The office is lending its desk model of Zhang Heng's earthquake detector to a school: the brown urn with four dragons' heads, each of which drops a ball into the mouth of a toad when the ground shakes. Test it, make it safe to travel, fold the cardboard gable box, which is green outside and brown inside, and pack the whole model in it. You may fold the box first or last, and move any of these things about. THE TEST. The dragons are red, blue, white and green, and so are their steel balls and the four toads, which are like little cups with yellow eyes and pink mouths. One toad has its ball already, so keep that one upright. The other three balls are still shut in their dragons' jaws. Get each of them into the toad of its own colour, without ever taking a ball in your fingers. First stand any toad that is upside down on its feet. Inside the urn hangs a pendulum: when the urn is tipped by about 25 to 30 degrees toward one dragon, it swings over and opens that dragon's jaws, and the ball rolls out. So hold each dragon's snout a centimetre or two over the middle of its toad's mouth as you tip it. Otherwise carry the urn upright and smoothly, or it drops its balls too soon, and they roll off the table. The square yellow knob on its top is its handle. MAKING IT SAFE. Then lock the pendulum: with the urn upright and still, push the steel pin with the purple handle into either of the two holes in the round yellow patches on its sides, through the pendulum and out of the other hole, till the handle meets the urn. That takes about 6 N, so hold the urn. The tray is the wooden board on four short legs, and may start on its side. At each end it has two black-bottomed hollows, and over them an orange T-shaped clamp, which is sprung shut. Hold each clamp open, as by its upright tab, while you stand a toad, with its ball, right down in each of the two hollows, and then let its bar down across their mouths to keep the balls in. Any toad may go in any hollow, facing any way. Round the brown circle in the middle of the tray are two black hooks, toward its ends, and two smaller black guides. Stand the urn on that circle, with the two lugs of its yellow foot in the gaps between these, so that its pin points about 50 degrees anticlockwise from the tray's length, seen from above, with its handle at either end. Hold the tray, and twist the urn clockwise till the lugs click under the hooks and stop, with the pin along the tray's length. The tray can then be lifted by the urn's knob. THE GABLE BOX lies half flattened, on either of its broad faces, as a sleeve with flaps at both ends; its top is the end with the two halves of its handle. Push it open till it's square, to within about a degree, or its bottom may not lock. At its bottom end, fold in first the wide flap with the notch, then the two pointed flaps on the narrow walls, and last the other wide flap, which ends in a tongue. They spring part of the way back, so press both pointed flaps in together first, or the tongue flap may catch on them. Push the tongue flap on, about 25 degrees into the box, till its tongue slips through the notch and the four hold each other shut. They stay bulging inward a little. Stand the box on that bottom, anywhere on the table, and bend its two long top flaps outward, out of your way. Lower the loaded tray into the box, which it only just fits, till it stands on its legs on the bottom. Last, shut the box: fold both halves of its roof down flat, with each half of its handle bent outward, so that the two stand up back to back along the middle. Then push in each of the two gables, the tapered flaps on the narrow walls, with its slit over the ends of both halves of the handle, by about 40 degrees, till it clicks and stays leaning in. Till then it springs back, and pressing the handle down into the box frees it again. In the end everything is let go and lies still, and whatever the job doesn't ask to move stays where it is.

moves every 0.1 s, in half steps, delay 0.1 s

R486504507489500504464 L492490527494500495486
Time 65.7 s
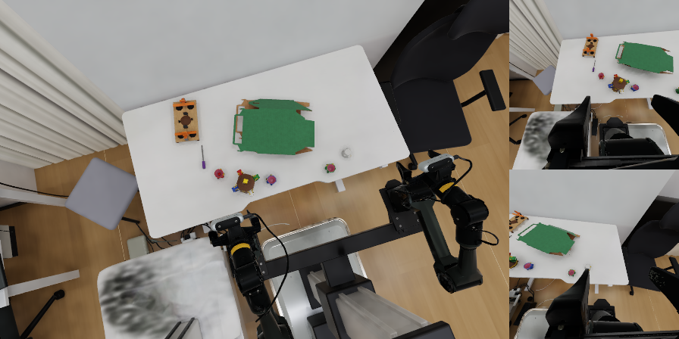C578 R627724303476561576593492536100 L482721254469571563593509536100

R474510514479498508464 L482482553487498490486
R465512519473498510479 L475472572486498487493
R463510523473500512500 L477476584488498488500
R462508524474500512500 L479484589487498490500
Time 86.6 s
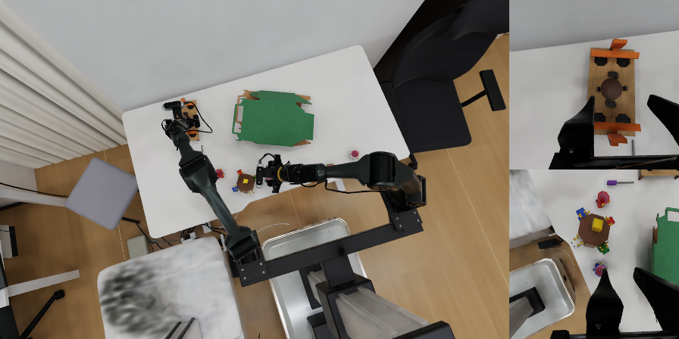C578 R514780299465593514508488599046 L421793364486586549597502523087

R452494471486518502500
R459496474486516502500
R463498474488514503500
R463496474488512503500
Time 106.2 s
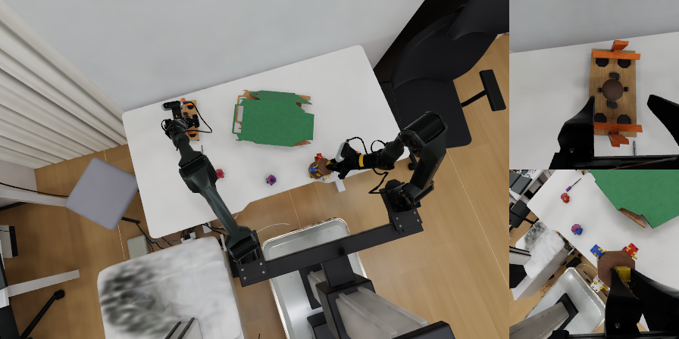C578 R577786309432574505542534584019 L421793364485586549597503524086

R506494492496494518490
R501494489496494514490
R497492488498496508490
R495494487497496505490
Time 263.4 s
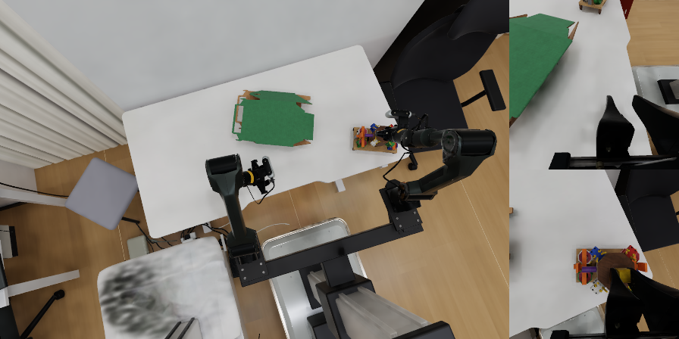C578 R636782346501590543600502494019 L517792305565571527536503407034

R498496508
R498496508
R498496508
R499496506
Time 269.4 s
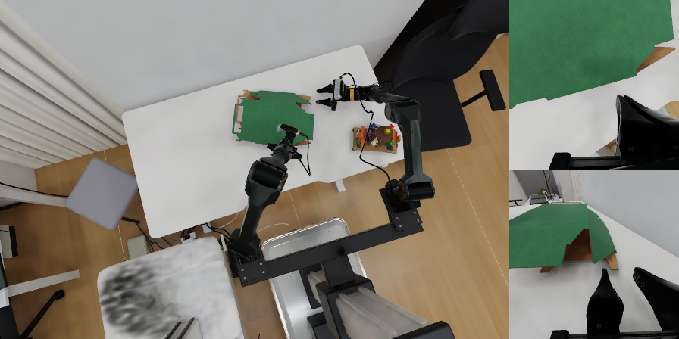C578 R572804396409541508510501600045 L531786329504597526595504469000

hold
hold
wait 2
R488518508497502501500 L502508505
R476532513 L503514508
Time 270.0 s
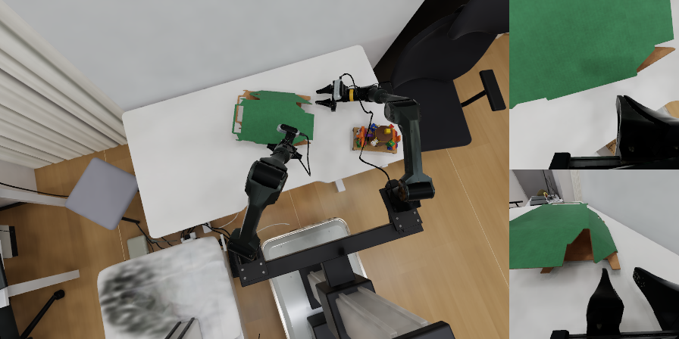C578 R571804395409541508510502599045 L531786329504597526595504469000

R475534515 L502514510
R474530512 L502514510
R476524513 L501514512
R480520515502504496500 L500512513
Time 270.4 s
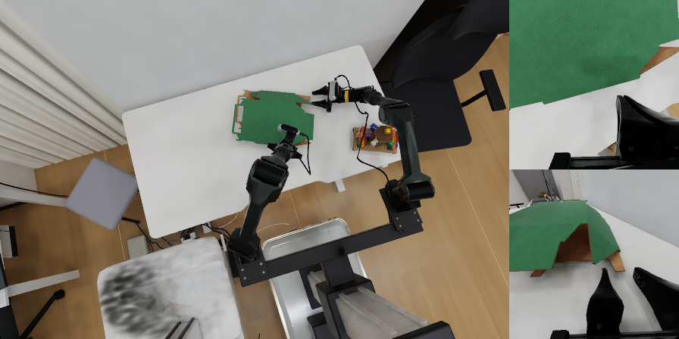C578 R567809396409540507509504599045 L532789330503597525595504469000

R487514514 L500508513
R488512512 L500508513
R488510512 L499508513
R488510512 L498510514
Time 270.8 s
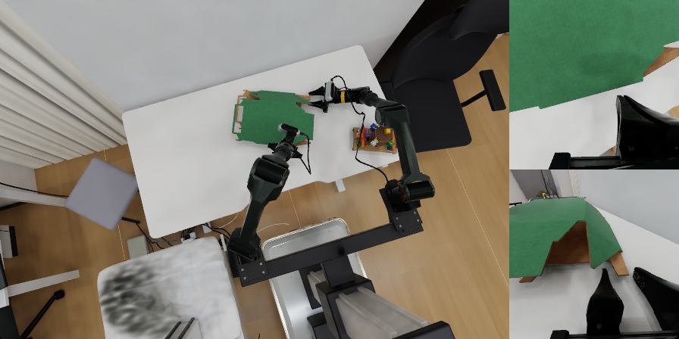C578 R564812397409541508510504599045 L532791331503597524595505469000

R486510511 L498508514
R489508510 L498506514
R493506510 L499504513
R498504508 L499500511
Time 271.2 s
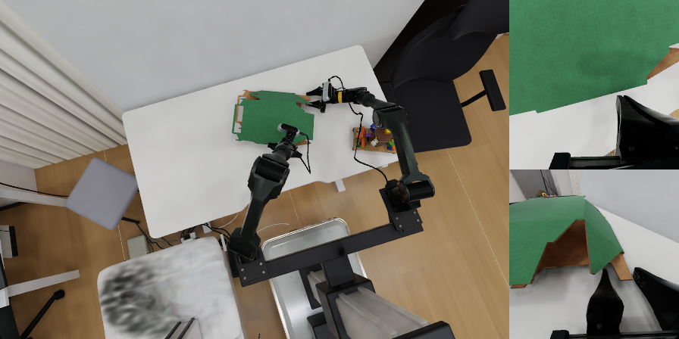C578 R561813397409541508510504599045 L532793332503597524595504470000

R502502510501502498466 L498498508
R502502510501502498466 L498498508
R503502508501502498481 L498498508
R504502506501502498490 L498498508
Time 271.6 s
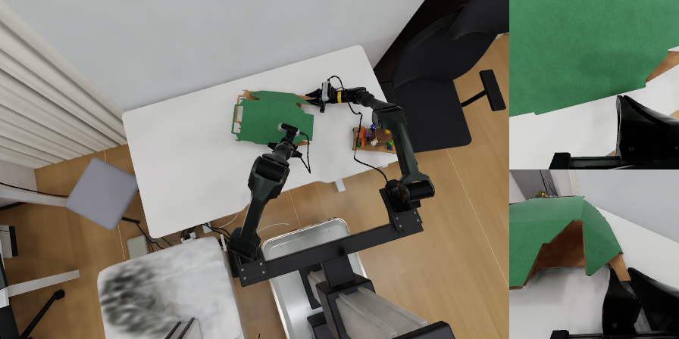C578 R561813398409540508511505599023 L532793332503597524595504470000

R504502506501502498490 L497498505
R502502505501502498490 L498498504
R502502505
R503502503
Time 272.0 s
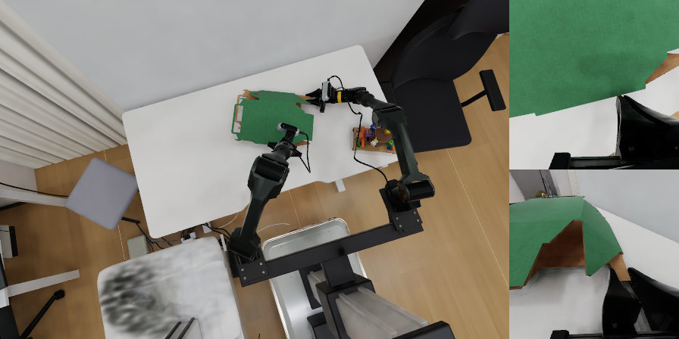C578 R561813398409540508511505599023 L532793333504597526595504470000

R503502503
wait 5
L497498512
L494498523
L495490531
L499484530
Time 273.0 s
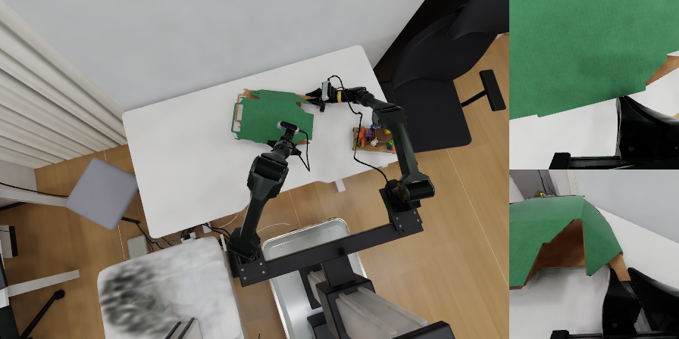C578 R561813399409541509512505599023 L531792335504596526595505469000

R500500496 L504480535
R499500493 L508478541
R499500493 L508480545
R498500490 L507482547
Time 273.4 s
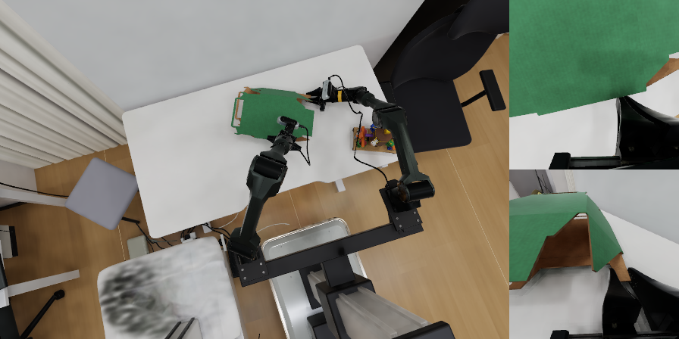C578 R561813400409541510513505599023 L531790339503597525595505469000

R497500492 L507486547
R497500492 L508490545
R497500492 L507492543
R497500492 L507494543
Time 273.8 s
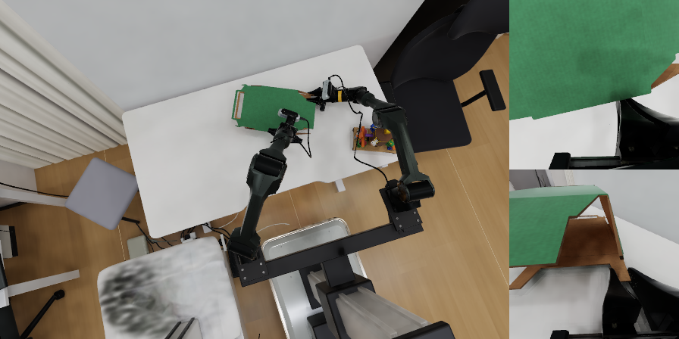C578 R562813400409541511514505599023 L532788347503597526595505469000

R497500492 L504496528
R496500494 L504498526
R496500494 L504500524
R497500497 L504500524
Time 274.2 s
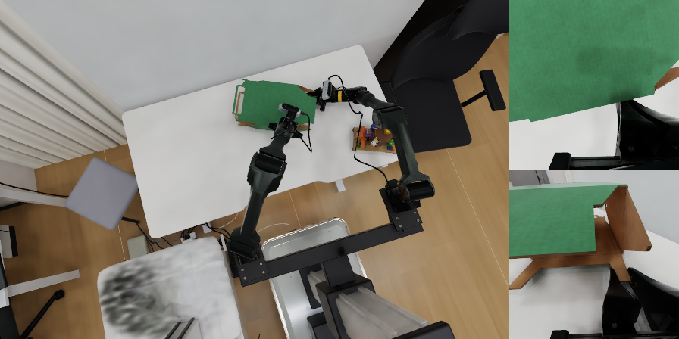C578 R562813399409541510513505599023 L533787352503597526595505469000

L503500517
L504500515
L503502517
L502502519
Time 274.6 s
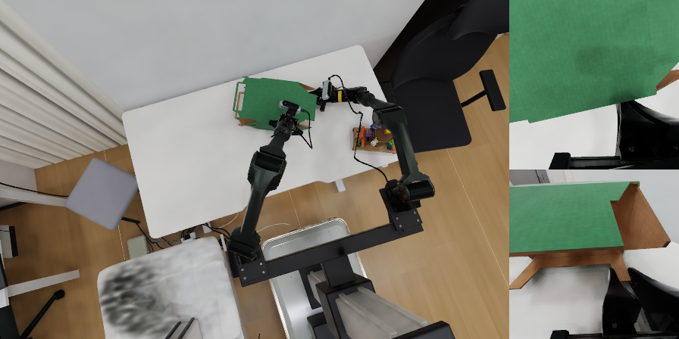C578 R562813399409541510513504599023 L533787355503597526595505469000

L504500520
L504500515
L502500510
L504498506
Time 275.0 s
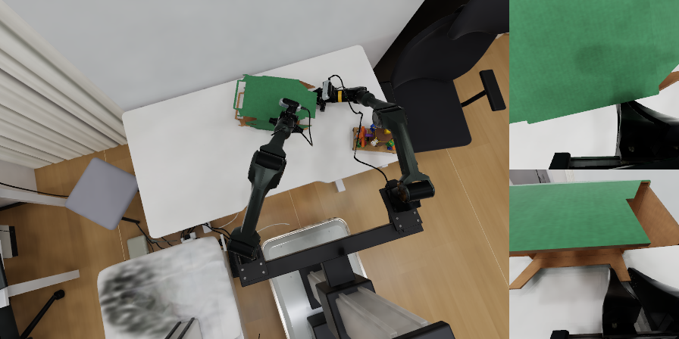C578 R562813399409541510513504599023 L533788357503597525595505469000

L502498505
L502498505
L502498505
L502498505
L503498503
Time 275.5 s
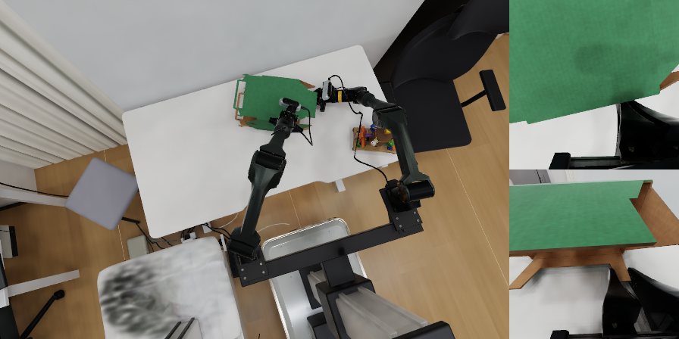C578 R562813399409541510513504599023 L533788357503597525595504470000

L501498503
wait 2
L498490475
L495484449
R499500497500498500490 L491476434503500499500
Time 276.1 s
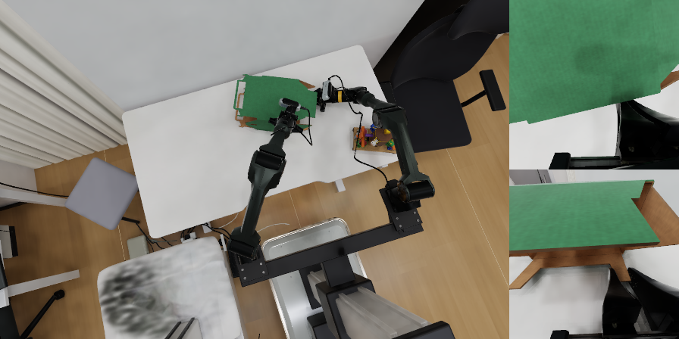C578 R561813398409541509512504599023 L533787356504597525595504470000

R499500497501496498490 L490472431505498498500
R497498492501494498490 L473468459518496495500
R497498492501492498490 L457466483530494492500
R499498497 L444464503537490486500
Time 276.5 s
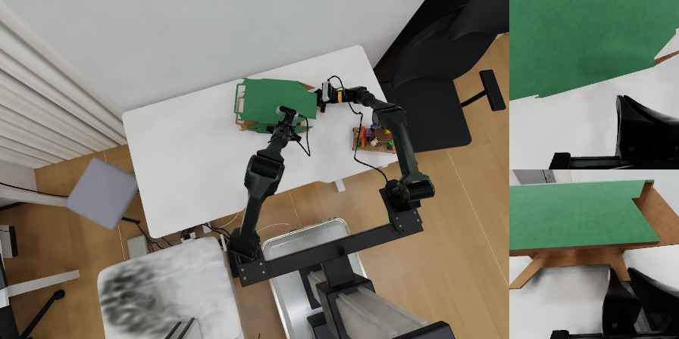C578 R561813397409541505508504600023 L530783347506595531596504471000

L436464510541488483500
R500498504500502500524 L432466513538488480500
R499498506500502500524 L435470512537488477500
R501498507500502500515 L438478511536490475500
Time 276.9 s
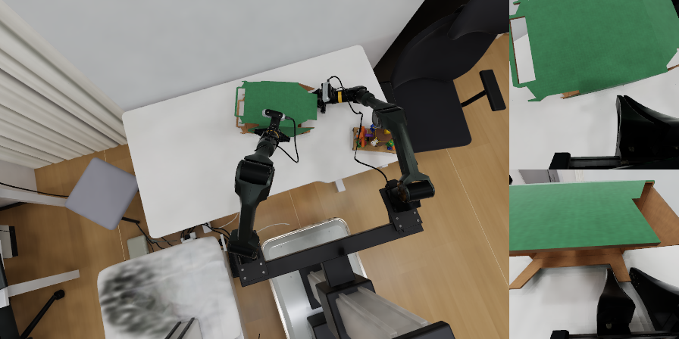C578 R561813396409541503505504600038 L518778348511585551598501479000

R501498507 L437486508533488471500
R525484503 L438498506529488470500
R553472500 L440508505528488467500
R570456497500506500524 L444524503523488464500
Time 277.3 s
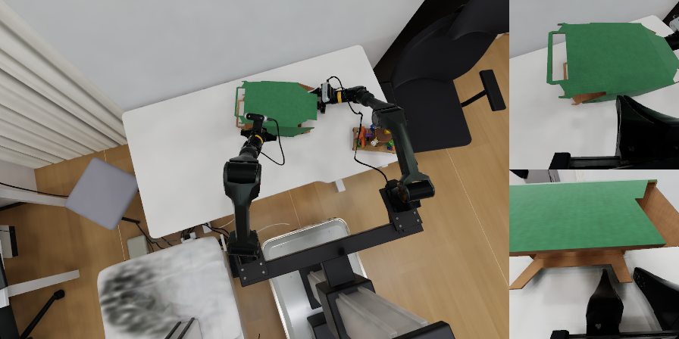C578 R562813395409541502505505600046 L506776351517571568598489486000

R575442499502510501524 L448534498521490464500
R561432493503524497511 L455536497520490461500
R543426487503536497500 L459534494520492461500
R534428485507544490500 L463532494518494460500
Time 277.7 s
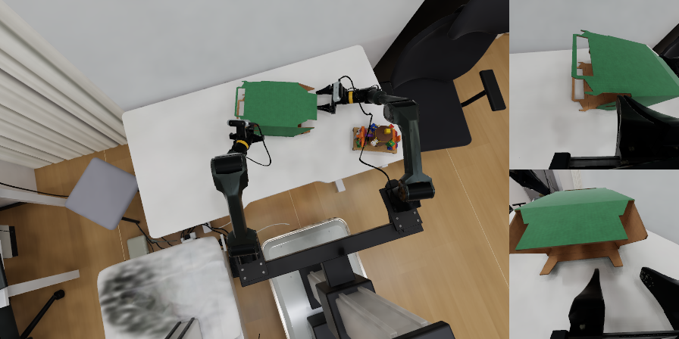C578 R572805392410542508511507599069 L495781353524556579596472491000

R534432487510546483500 L463528498521494459500
R533436486514544475500 L480516500515498472500
R532436484515542472500 L497506497508500484500
R524438476516538470500 L509500495501502494500
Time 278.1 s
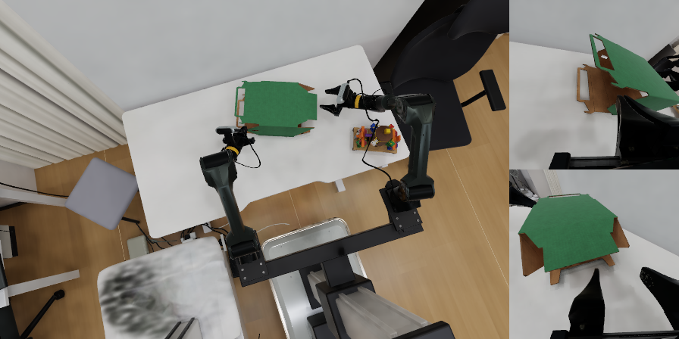C578 R577794388419550531535500594069 L488786353529542586589456492000

R520438472516536465500 L512502492
R502442463515532463500 L512504492
R485446456513528462500 L512504492
R486464467508518473500 L510504493
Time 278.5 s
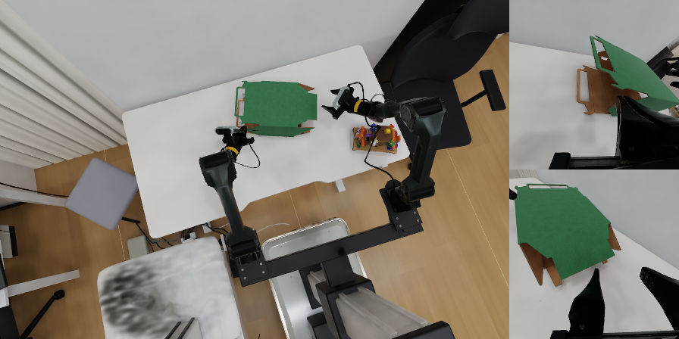C578 R578784383436560549550484585069 L488786353529541586589455491000

R476476467504514478500 L510504493
R464482464499514478500 L507504494
R469486468498512481500 L505504494
R457490465494512484500 L503504495
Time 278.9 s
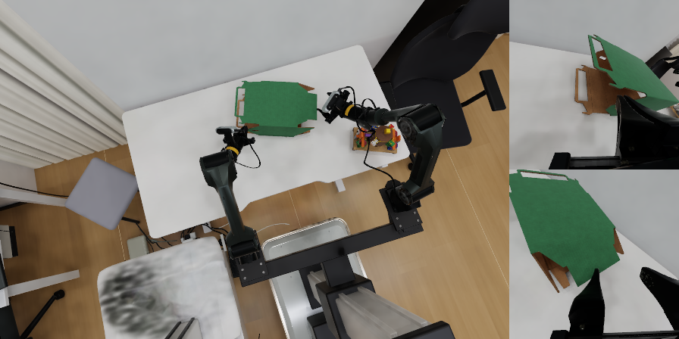C578 R572780377448566555552474581069 L489786353530541586589455490000

R449494463488512488500 L502502496
R455492473489512491500
R445490472486508496500
R436490473483506499500
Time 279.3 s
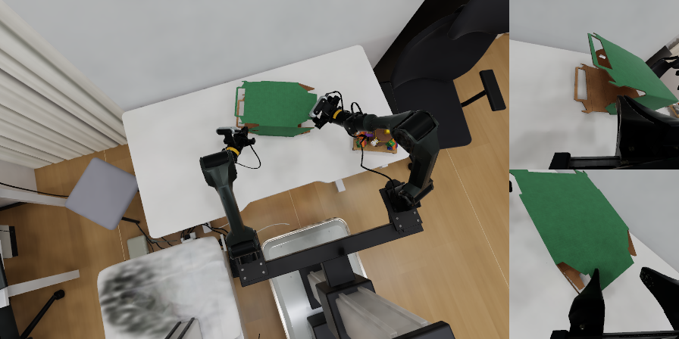C578 R563780371456573553554474580069 L489786352530542586589454491000

R439490474482504501500
R430494474481496502500
R426502475481488502500
R420506474481484502500
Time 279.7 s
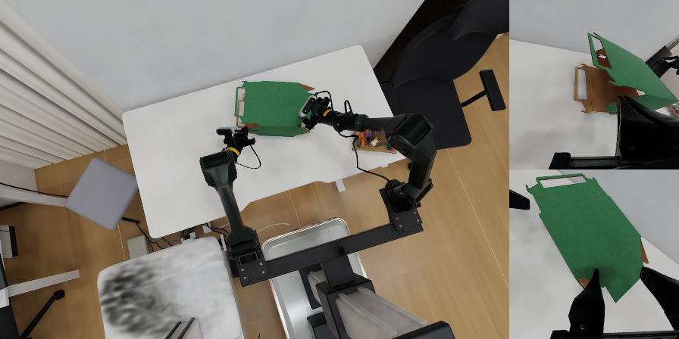C578 R552778367456576547554481582069 L489786352531542586589454491000

R418512491482482505500
R422514506485484509500
R432514515488484512500
R450512512491488511500
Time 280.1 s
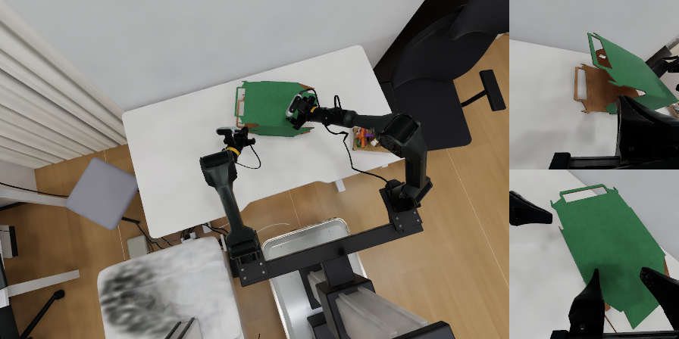C578 R538779366450578537547489588069 L489786352531542586589454491000

R465510519491494514500
R475508526491502514500
R480506528491502514500
R485504524491502514500
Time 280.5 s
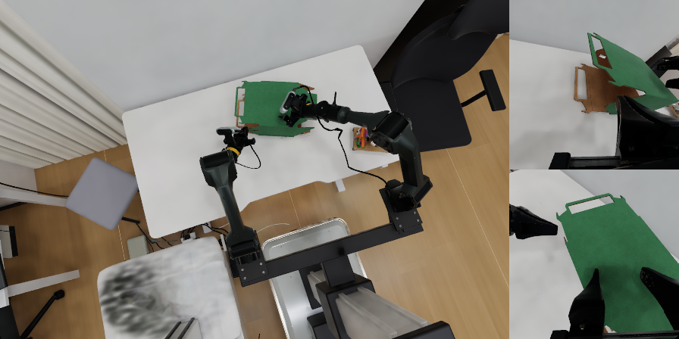C578 R531781369444576533545495589069 L489786352531542586589454491000

R486502520492502512500
R488500516493502510500
R489500515494502508500
R489500515494502508500
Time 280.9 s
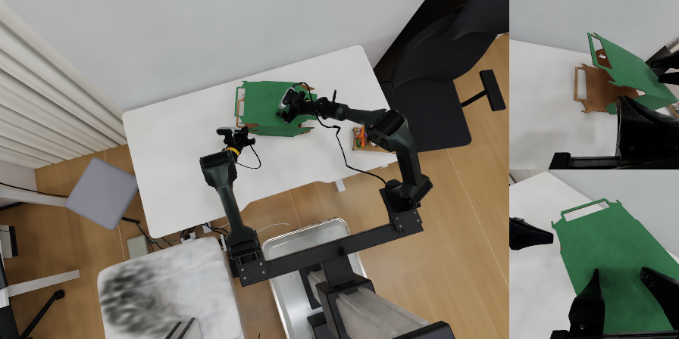C578 R529782373441574532547499588069 L489786352531542586589454491000

R489500515493502510500
R493500510494502508500
R497498507495502506500
R500498504
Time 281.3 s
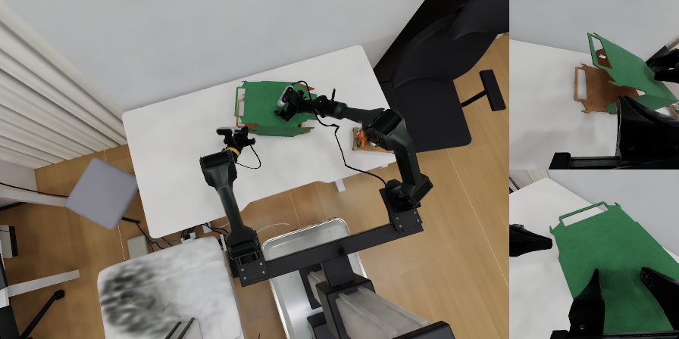C578 R527783374439572532548502588069 L489786352531542586589454491000

R501496503
R501498503
hold
hold
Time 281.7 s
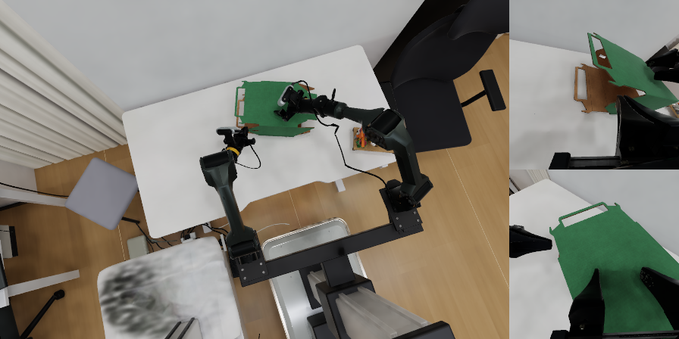C578 R527783375438572531548503588069 L489786352531542586589454491000

hold
hold
hold
hold
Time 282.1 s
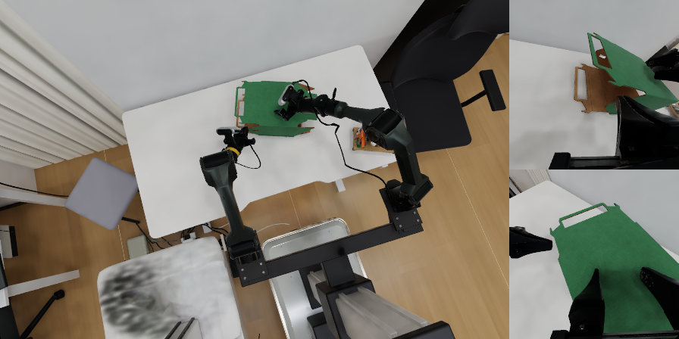C578 R527782375438572531548504588069 L489786352531542586589454491000

R501506498 L504506515
R502514496 L511512529
R503520495 L515514540
R503526493 L513518543
R509530491499498497500 L508516539
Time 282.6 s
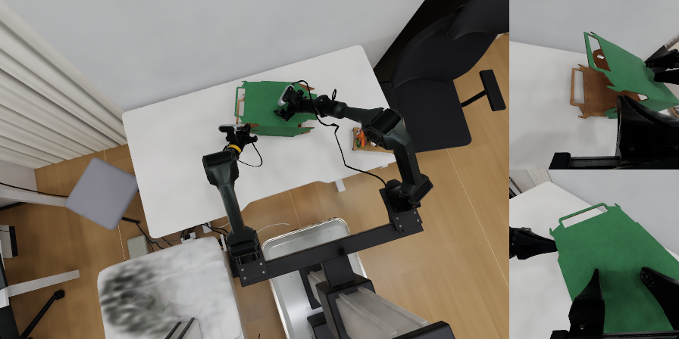C578 R526783375437571531548504588069 L492787356532541585588454489000

R512532488498498495500 L504514535
R509524489498498495500 L496494522
R509516491 L490478513
R509516491 L487464509
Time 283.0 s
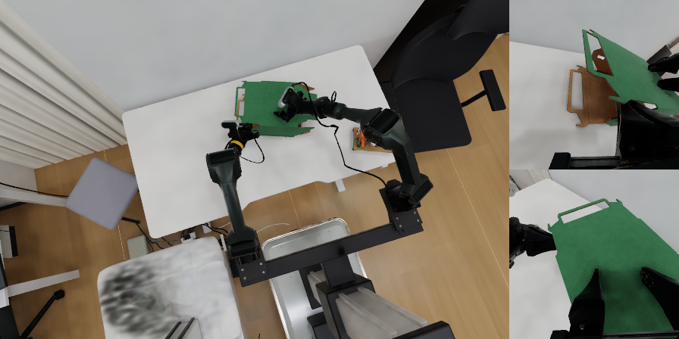C578 R527786375437571531547503588069 L493788360532542585588454490000

R509516491 L490450508
R509516491 L495446506
R509516491 L499446506
R508514493 L509450504
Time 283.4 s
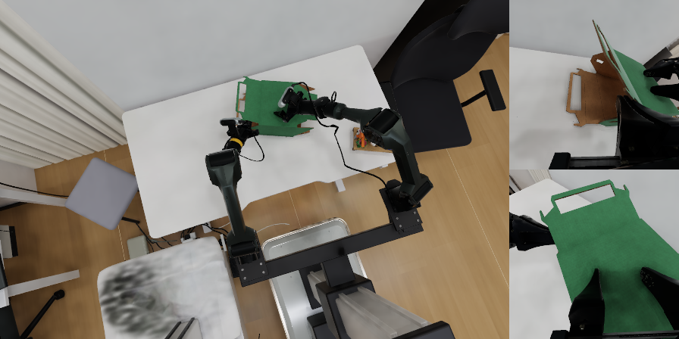C578 R527786375437571531547503588069 L493783360531543585588454491000

R508514493 L517450506
R508514493 L526454505
R508512493 L526458505
R505512494 L531464505
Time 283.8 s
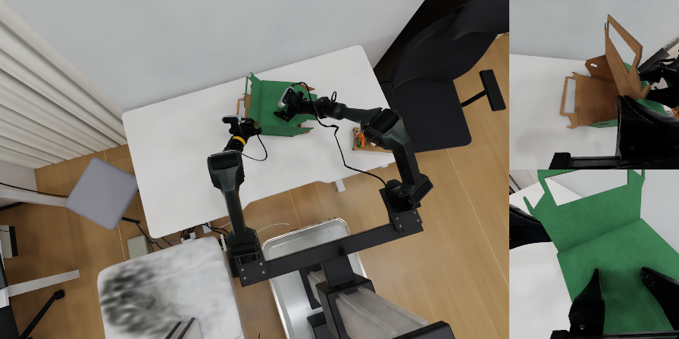C578 R527786374437571531547503588069 L496776360532543585588454490000

R504512495 L533468504
R503510497 L522476504
R503510497 L511482505
R503510497 L498482495
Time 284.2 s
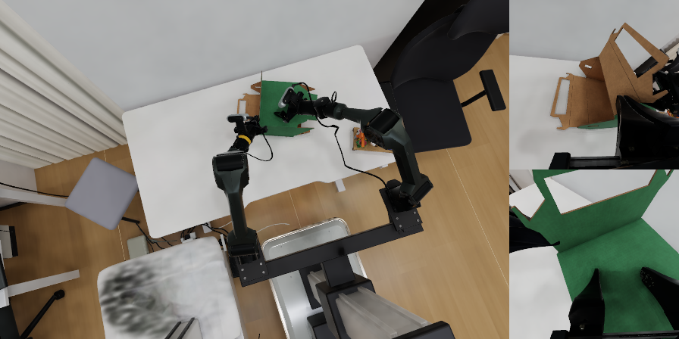C578 R527786374437571531547503588069 L501773360531543585588454491000

R503510497 L492480488
R503510497 L490478484
R503510497 L489478486
R503510497 L486480487506500501500
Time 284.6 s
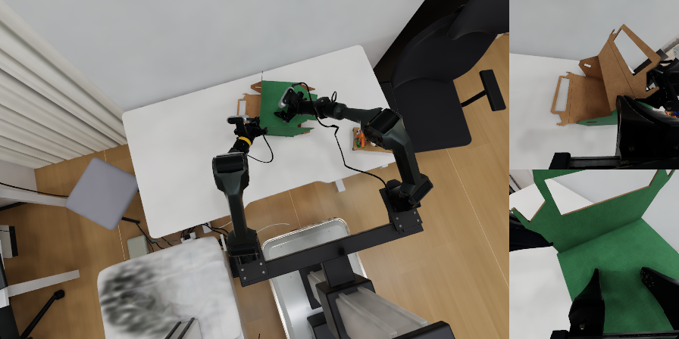C578 R527786374437571531547503588069 L501772357531543585588453492000

R503510497 L485480489506500501500
R503510497 L487480490505500503500
R503510497 L484480491
R503510497 L486482496
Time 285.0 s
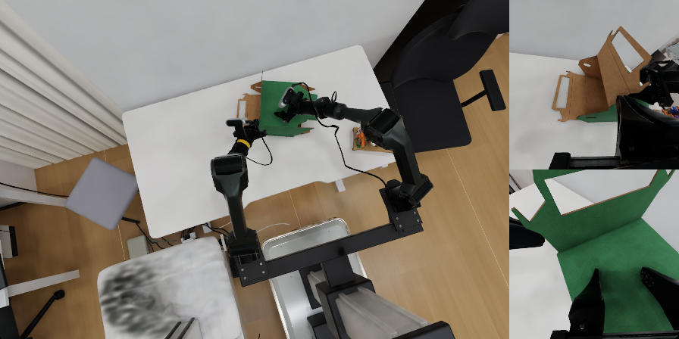C578 R527786374437571531547503588069 L500771355531543585588453491000

R503510497 L489486499
R503510497 L492486503
R503510497 L492488503
R503510497 L493488506
